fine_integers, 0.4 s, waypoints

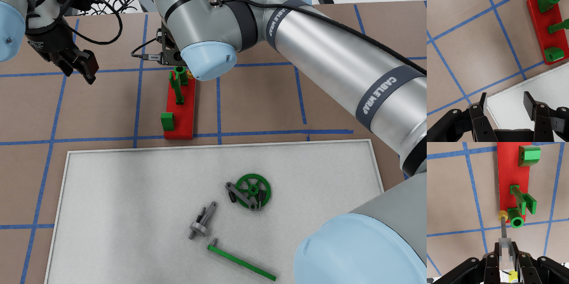R 691 63 197, 34 2 -94, 9 99 5, 21. L 599 304 237, 0 0 -100, -42 -91 0, 57. Camera 176 -4 792, 41 2 -91, -2 -100 -4
69097,6331,19694,1400,27957,464,2090,59877,30404,23728,-30656,6697,-5,5719

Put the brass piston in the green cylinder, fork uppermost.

71375,10408,19089,556,26039,-121,0,59896,30405,23720,-30652,6700,-16,5685
